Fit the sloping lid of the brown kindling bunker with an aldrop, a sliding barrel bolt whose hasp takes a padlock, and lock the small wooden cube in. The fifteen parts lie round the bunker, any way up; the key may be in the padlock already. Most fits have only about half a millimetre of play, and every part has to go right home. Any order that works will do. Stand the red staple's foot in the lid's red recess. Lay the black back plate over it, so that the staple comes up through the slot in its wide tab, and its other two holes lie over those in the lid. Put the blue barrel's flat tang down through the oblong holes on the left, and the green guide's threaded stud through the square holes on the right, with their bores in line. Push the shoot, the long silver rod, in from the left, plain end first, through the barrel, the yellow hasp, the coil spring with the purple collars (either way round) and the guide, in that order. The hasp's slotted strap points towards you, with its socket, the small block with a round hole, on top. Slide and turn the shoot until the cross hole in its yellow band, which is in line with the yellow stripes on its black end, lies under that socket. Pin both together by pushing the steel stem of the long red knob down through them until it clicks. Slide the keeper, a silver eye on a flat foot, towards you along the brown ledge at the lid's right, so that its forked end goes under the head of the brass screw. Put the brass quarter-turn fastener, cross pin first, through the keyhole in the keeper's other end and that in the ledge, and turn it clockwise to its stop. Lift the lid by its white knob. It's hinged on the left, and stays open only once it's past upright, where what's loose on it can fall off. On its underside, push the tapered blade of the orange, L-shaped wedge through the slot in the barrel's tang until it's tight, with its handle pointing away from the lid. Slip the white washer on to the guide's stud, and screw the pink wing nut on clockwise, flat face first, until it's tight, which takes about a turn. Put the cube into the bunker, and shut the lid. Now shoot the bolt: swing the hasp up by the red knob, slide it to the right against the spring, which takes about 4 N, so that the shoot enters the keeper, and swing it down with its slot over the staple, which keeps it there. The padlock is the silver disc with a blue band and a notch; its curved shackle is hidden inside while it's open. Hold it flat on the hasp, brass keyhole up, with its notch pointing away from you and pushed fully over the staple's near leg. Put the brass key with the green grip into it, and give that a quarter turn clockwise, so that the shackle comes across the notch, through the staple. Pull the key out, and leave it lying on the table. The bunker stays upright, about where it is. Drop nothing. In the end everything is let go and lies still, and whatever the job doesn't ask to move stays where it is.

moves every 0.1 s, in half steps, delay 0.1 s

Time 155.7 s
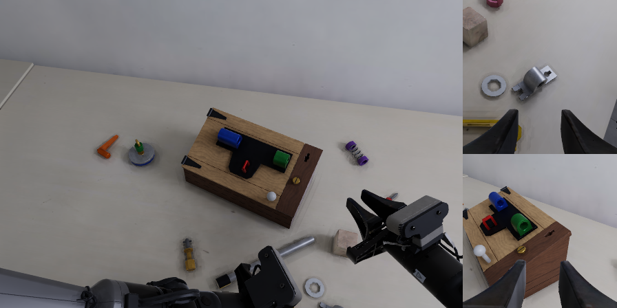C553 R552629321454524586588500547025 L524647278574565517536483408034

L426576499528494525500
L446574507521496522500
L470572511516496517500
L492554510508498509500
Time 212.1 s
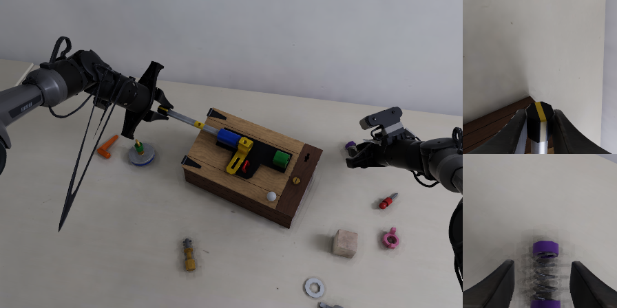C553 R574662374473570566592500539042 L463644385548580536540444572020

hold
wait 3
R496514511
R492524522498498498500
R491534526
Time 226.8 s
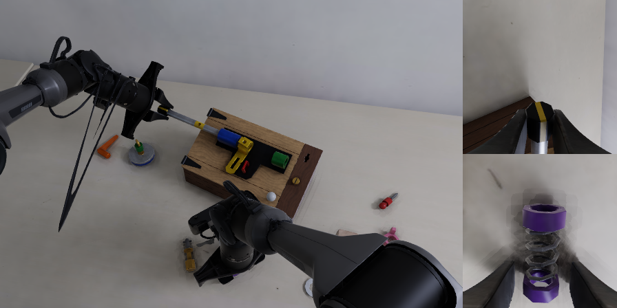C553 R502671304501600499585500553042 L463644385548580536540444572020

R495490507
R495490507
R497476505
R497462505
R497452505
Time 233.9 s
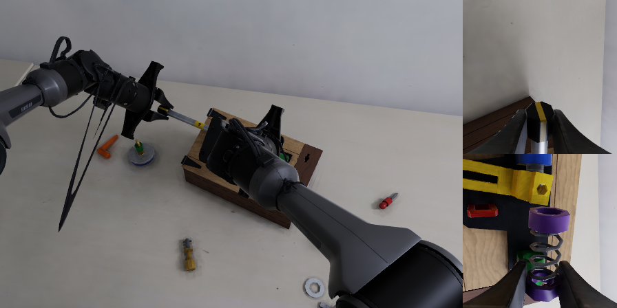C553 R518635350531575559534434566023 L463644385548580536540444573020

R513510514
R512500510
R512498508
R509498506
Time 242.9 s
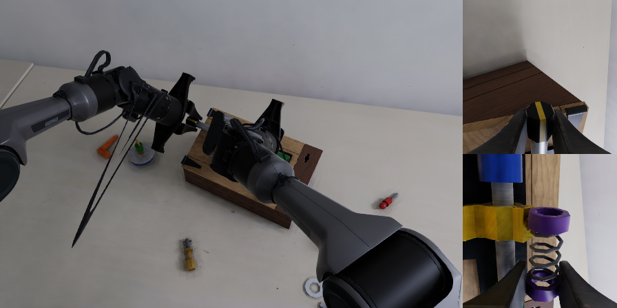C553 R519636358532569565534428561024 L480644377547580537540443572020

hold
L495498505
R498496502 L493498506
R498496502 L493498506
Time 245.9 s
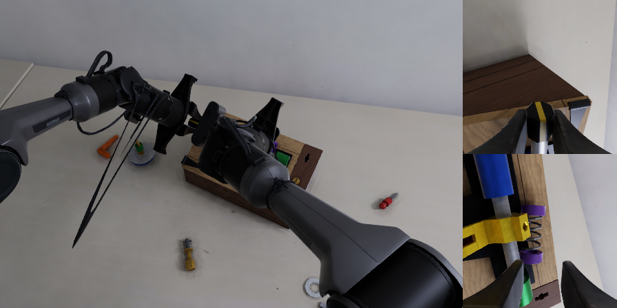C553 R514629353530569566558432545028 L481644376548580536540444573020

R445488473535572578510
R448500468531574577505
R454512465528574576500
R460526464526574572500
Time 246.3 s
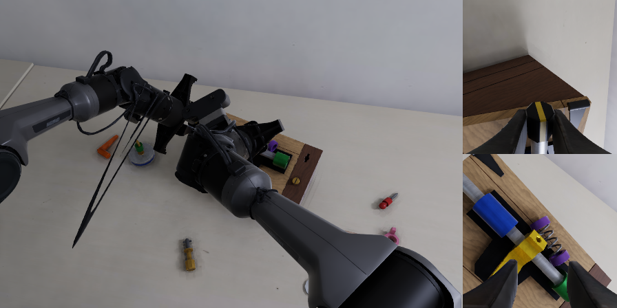C553 R506627349529568567591460502037 L481644376548580536540444572020

R465542459522574567500
R471552461516564556500
R479556461512556545500
R493556479506538527500
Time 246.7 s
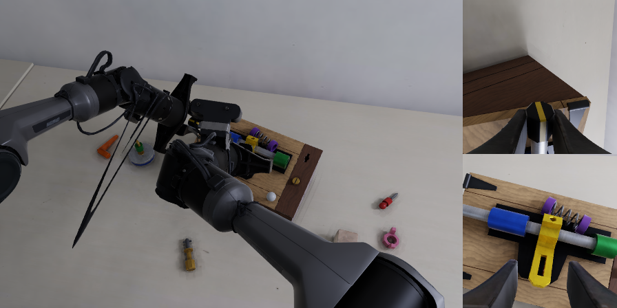C553 R501630344530569566593495463037 L481644376548580536540443572020

R505556495501524514500
R506544499499512504500
R503532497
R502522498
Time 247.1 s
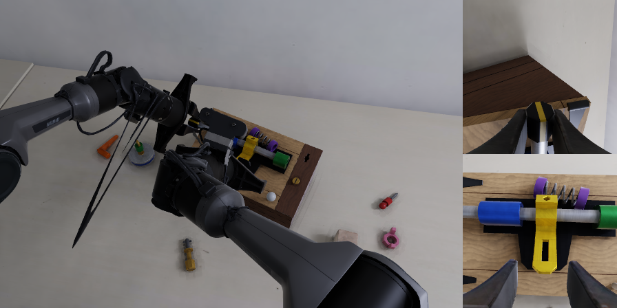C553 R501635344532570564589502454037 L481644376548580536540443572020

R502520498
R502520498
R502520498
R500516498
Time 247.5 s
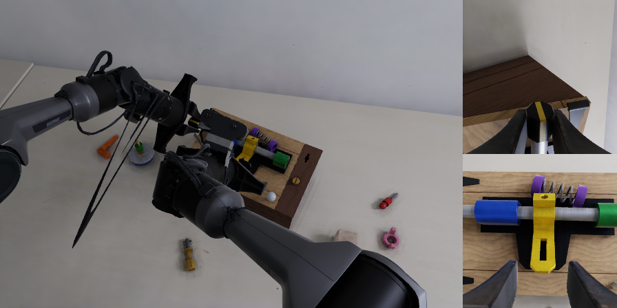C553 R501636343533570563588501453037 L481644376548580536540443572020

R500510500
R498504500
hold
hold
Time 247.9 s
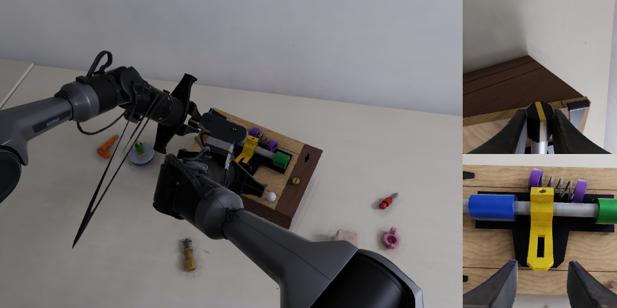C553 R502637343533570563588500453037 L481644376548580536540443572020

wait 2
R504508509
R509518521
R510526528
R513526530
R507514521
R501500512
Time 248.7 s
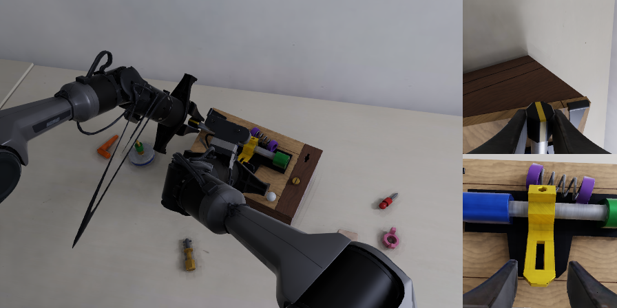C553 R504643347533571562589499454037 L481644376548580536540443572020

R495492507503500503481
R497490505503500503481
R497490505503500503490
R497490505
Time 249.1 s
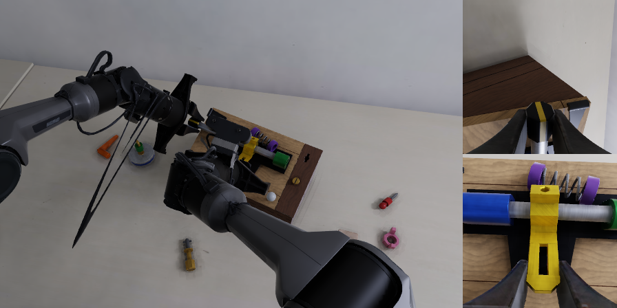C553 R504643347533571562589500454022 L481644376548580536540443572020

R499492504
R499492504
R499492504
R498492502
R498494502
R498494502
R498494502
R498496502
R498496502
R500496500
hold
R500494500
R500490502 L498500500
R495488503 L493500504
R489486504 L489502506
R485490505 L485502507
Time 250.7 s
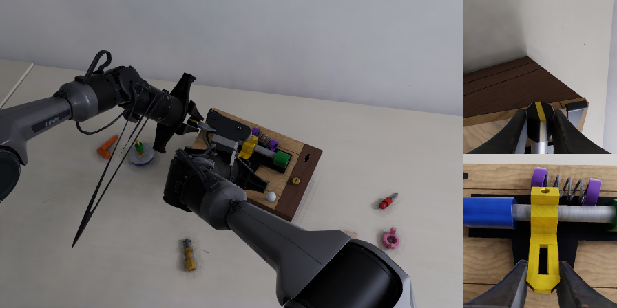C553 R502641349532571563588502453022 L480644377548580537539443572020

R483496506 L483502508
R482500504 L483502508
R484504501 L485502505
R489514494503498493500 L491502504
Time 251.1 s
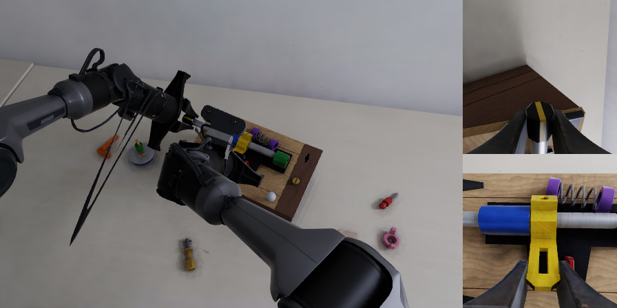C553 R500640351532570564588503453022 L477644378548579537539443572020

R490526492506498491500 L489502504
R494536493512498487500 L485502507
R497544495514498487500 L482502510
R497548497514498487500 L482502510
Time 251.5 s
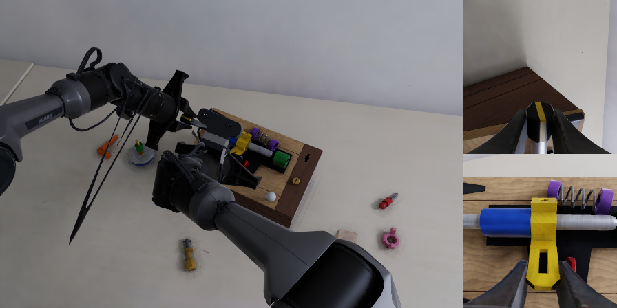C553 R500641350535564568588503452022 L476644378548580537539443572020

R496550499512498487500 L484502510
R496550499508496490500 L488502509
R498552498502496491500 L484502512
R498548498499494494500 L484502512
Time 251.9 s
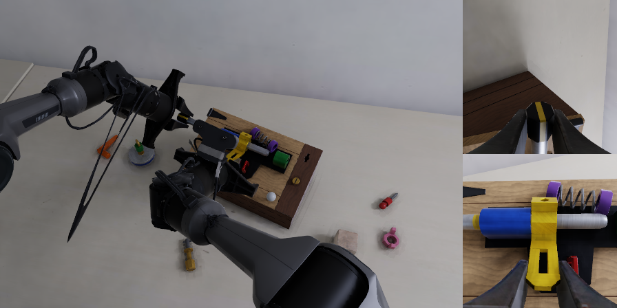C553 R500642350538556573587504451022 L475644379549580536540443572020

R498544498495494495500 L486502509
R498544498493494495500 L486502509
R498542498493496495500 L486502509
R498542498493496495500 L486502509
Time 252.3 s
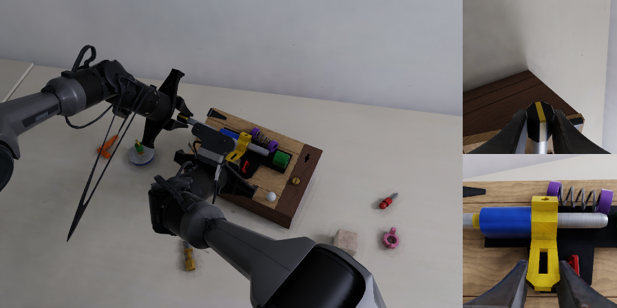C553 R500643350539555574587504452022 L475644379549580536539443572020

R498542498493496497500 L486502509
R498540498493496497500 L488502509
R498540498493496497500 L488502509
R500540498493496495500 L488502509
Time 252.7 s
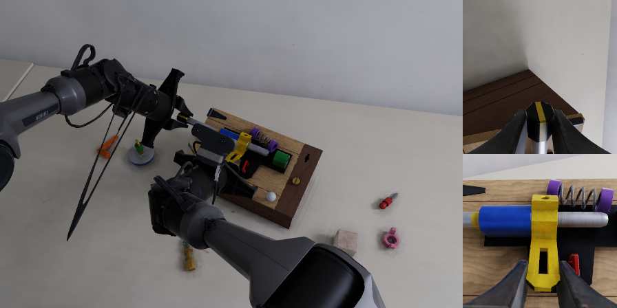C553 R500643350539555574587503452022 L475644379550580535540444572020

R498540500493494497500 L490502508
R500540498493496497500 L491502506
R498538498493496497500 L493502506
R498536500493496497500 L493502506
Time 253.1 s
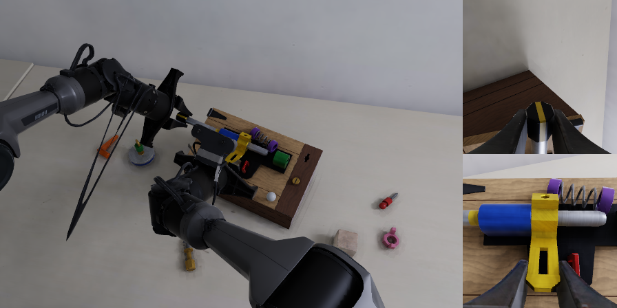C553 R500644350539555574588503452022 L474644379550580535540444572020

R498534500493496497500 L495502505
R498532500494496499500 L495502505
R498530500494496499500 L497502503
R498524498496496499500
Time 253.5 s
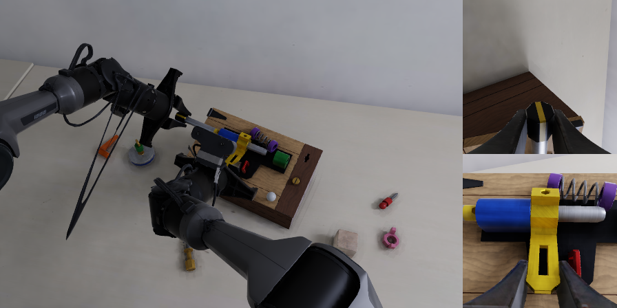C553 R500646350539556573588501452022 L474644379549580535540444573020

R498516498
R498506498
R497500497
R497496495
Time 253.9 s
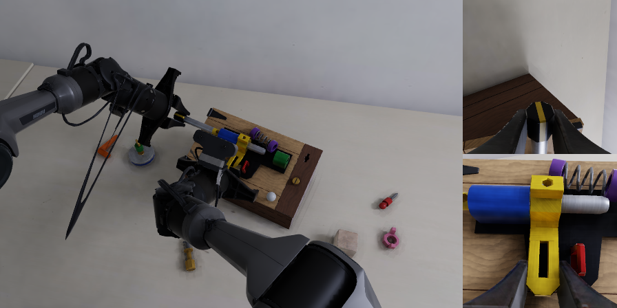C553 R500649351538557573588501453022 L473644380549580535540444572020

R497494495 L504500499
R497494497 L506500499
R500494498 L506500499
R500494498 L505500497
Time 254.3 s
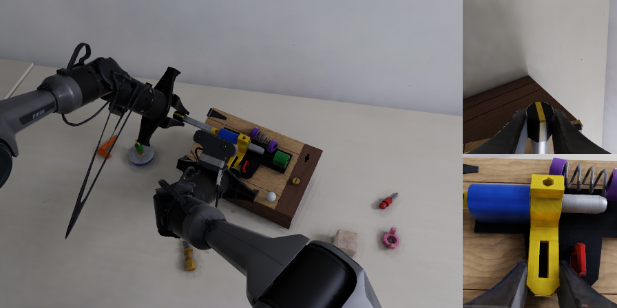C553 R500649351538557573588500453022 L472644380549580536540443572020

R500494498 L507502496
R500494498 L507500496
R500496498 L505500497
R500496498 L505500497
R498496498500500500506 L505500497
R498496498500500502506 L505500497
R500496498500500500505 L505500497
R504496501 L505500497
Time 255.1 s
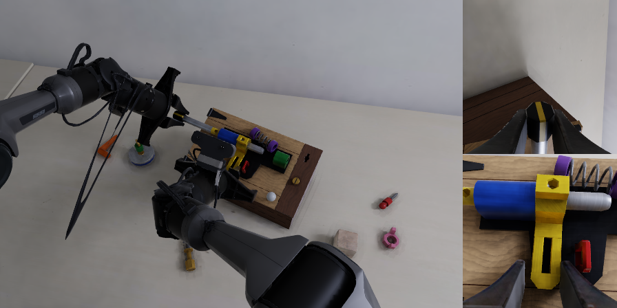C553 R499649351537557573589501455027 L472644380549580536540443572020

R506496501 L505500497
R506496501 L503500497
R503492493
R497488486
R493482475 L493500504
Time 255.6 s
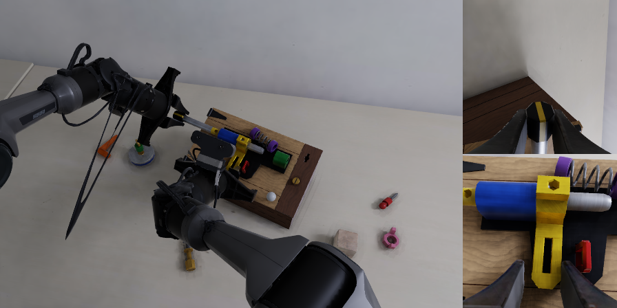C553 R499648350537557573589501454028 L472644380549580536540443572020

R489480470 L483500508
R489482466 L476500511
R491484467 L468500515
R502472473493502495500 L465500518
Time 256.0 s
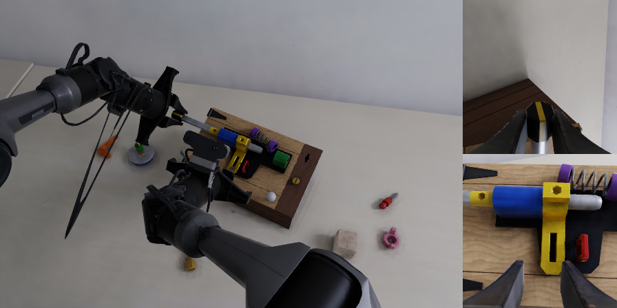C553 R495644346535557574590503456028 L470644382548580537539443572020

R510458478490502492500 L469500517
R530460496476492483500 L474498514
R544464513462484477500 L476496511
R554476525453472473511 L483496508
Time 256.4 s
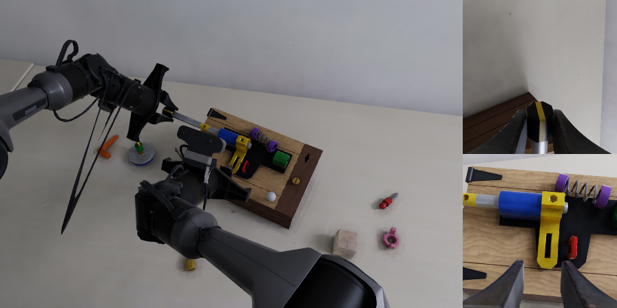C553 R496637345535562570592492461028 L465644384547580537539443572020

R562482530449468472511 L493496504
R559488528449458472505 L498496500
R551490526450452476500
R548492523453446479500
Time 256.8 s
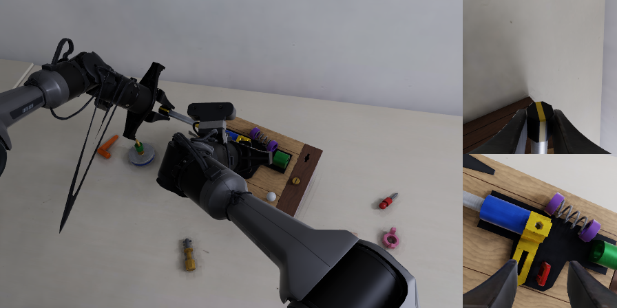C553 R505634350531575559595470487038 L464644385547580537539443572020

R546496523455442481500
R543498519460438484500 L502496498
R543502517462436486500 L502496498
R540504516467434489500 L503496495
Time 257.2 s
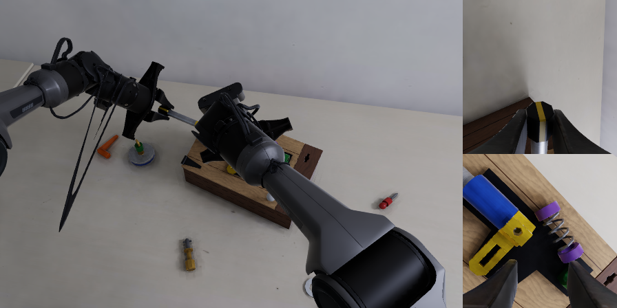C553 R512634353521585548588462527038 L463644385548580536539443572020

R536504515472434492500 L503496495
R530502514478442494500 L503496497
R521500514485450497500 L503496497
R514508516492466500500 L503498497
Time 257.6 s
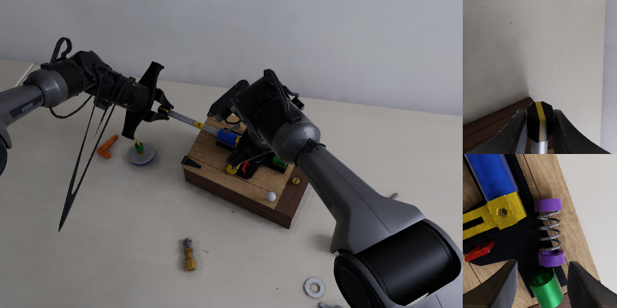C553 R518634355510591540571465561038 L463644385548580536540443572020

R510518516496478501500 L504498499
R505516515499490504500 L502496500
R503514512
R502516508
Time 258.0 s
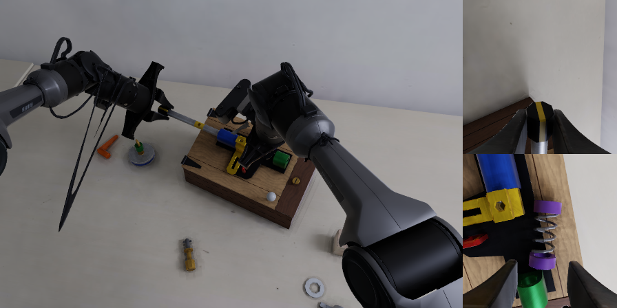C553 R519634356506592540564466569038 L463644385548580536540443572020

R501516506
R503516505
R503512505
R503506503
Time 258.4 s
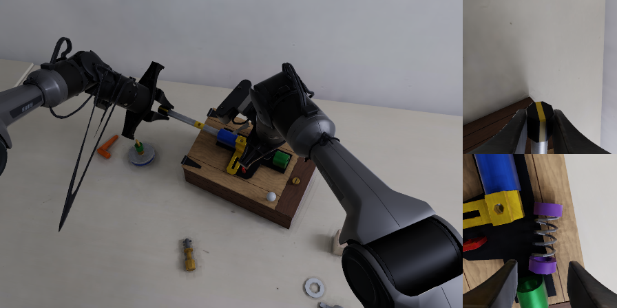C553 R519636357505592539565467568038 L463644385548580536540443572020

hold
hold
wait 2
R499510504502506502500
R500520508505510505500
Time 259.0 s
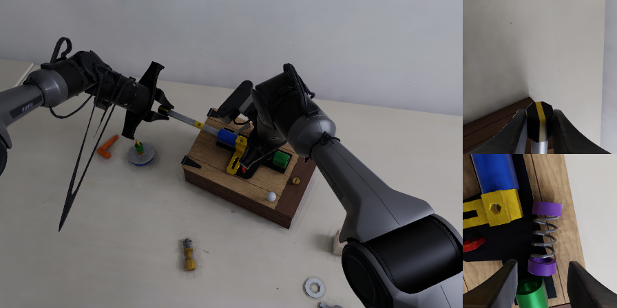C553 R519637357505592539566467568038 L463644385548580536540443572020

R500528510505510505500
R502530510503508503500
R504526509
R506524509
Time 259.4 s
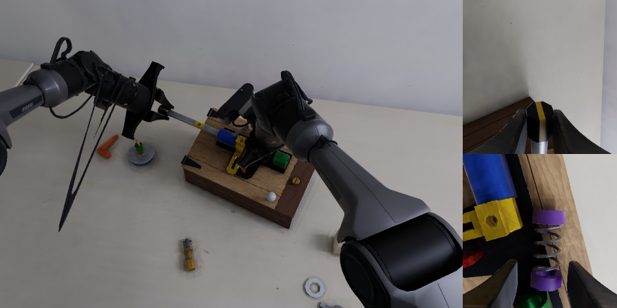C553 R518641359504591541570468564038 L463644385548580536540443572020

R507516505
R507510503
R506504501502500498463
R506502501502500498462
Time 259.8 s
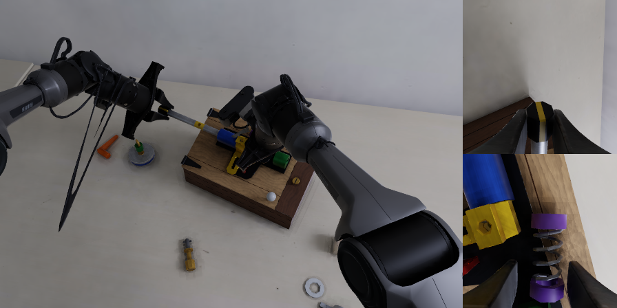C553 R518642359503591541570469564024 L463644385548580536540443572020

R506502499499500496477
R506502499499500496478
R506502499500500498478
R506502499
R506502499
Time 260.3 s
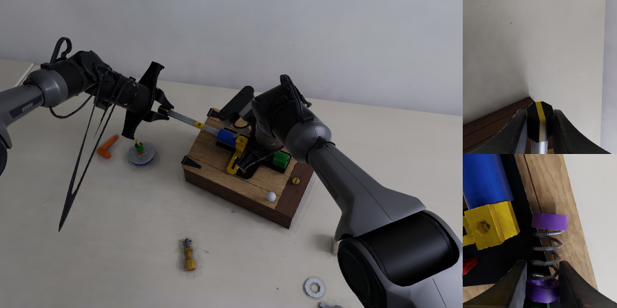C553 R519642360504591541570468564023 L463644385548580536540443572020

R504502499
R504502499
R504502499
R504502499
R504502499
R504502499
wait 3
R496492493500496498490
R493480485500492498490
R492472481499486496490
R491464477500480498490
R488460474500468498490
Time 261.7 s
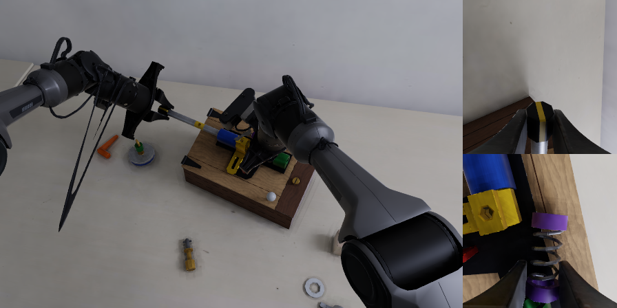C553 R520641357505591540565467568023 L463644385548580536540443572020

R484458471500460498490
R484470473498458498490
R485482477498458498490
R488488482500468500490
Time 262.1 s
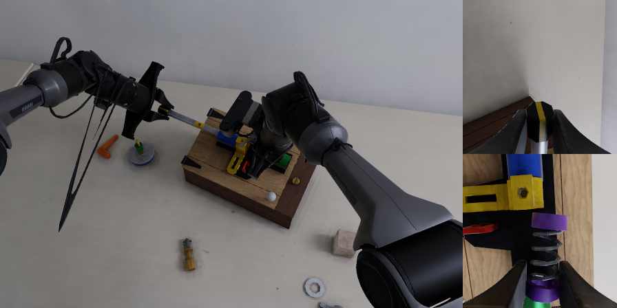C553 R519638354498592539548467581023 L463644385548580536540443572020

R490492484500476500490
R492490490500486502490
R492490493498494502490
R493488495
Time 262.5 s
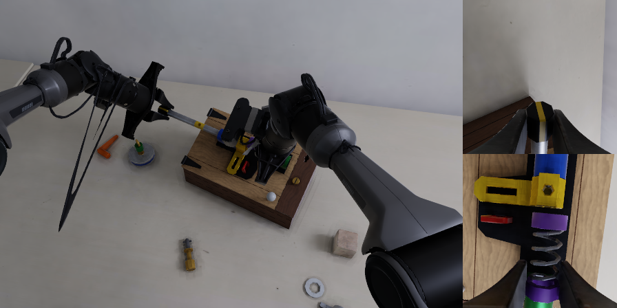C553 R518638352494592538538467586023 L463644385548580536540443572020

R493488495
R493488495
R493488495
R493488497
R494488499
R494490501
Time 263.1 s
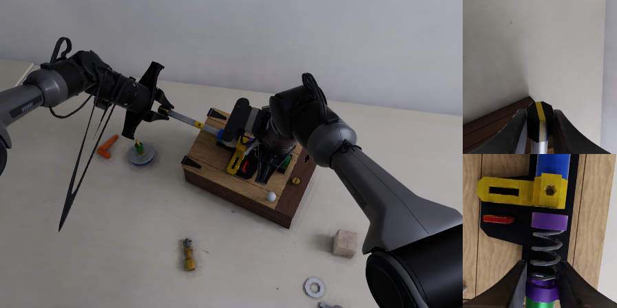C553 R518638352494592538539468586023 L463644385548580536540443572020

R496492501
R498494500
R496496501
hold
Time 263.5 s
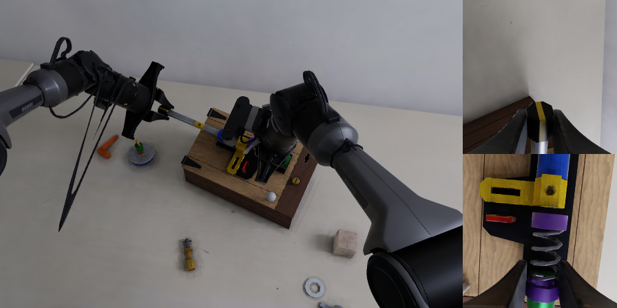C553 R518637352494593537539468586023 L463644385548580536540443572020

hold
hold
R491504506
R484508510
R486514511
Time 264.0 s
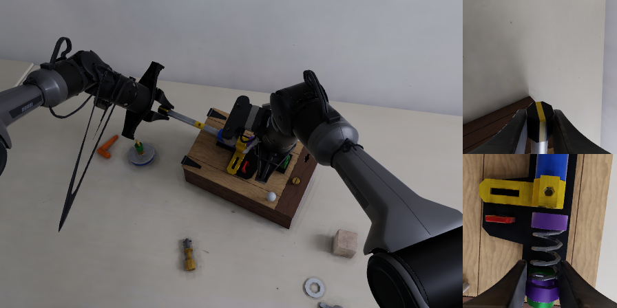C553 R518636352493592538539467586023 L463644385548580536540443572020

R492526512
R498532509
R498534511
R499534513
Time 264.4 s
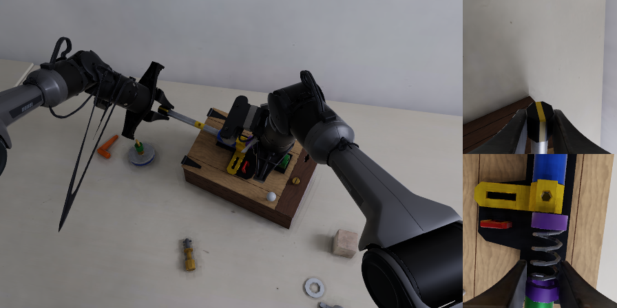C553 R517638353493592537539468586023 L463644385548580536540443572020

R499536513
R498530511
R498526509
R497520507
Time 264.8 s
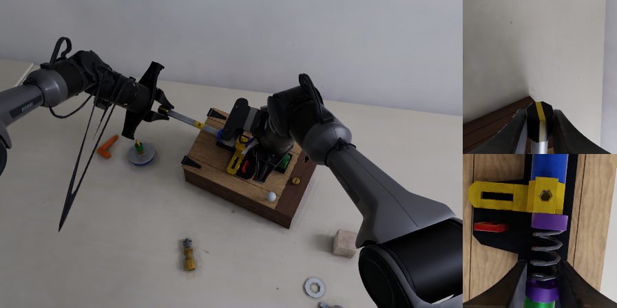C553 R518641354494593537539468586023 L463644385548580536540443572020

R495518505
R497518505
R497518505
R497516505
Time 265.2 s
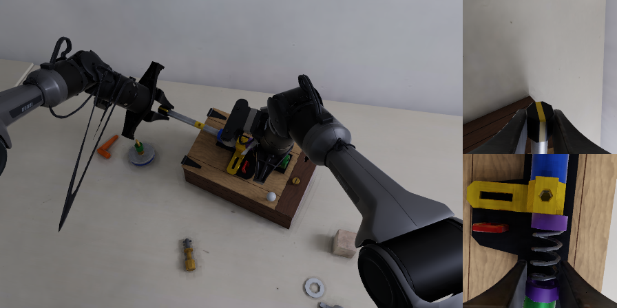C553 R518642354493592538539468586023 L463644385548580536540443572020

R497510503
R496504501
hold
hold
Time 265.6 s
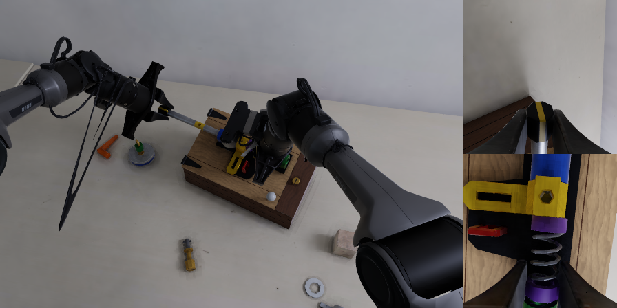C553 R518643355493592538539468586023 L463644385548580536540443572020

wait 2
R498500498
R495500495
R495500497
R495500497
R495498497
R493496497
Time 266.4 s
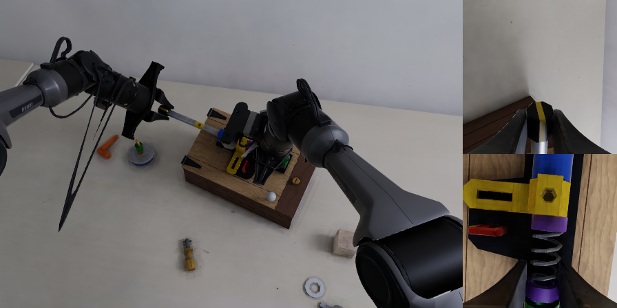C553 R518643355494593537539468586023 L463644385548580536540443572020

R495496497
R496496499
R494496499
R496496499
R496498499
R496498499
R496498499
R496498499
hold
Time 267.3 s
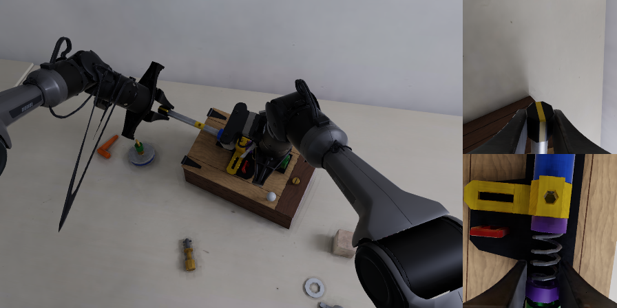C553 R517643355494592537539468586023 L464644385548580536540443572020

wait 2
L513502493
L524502487
L529502484
L537502480
L528502486
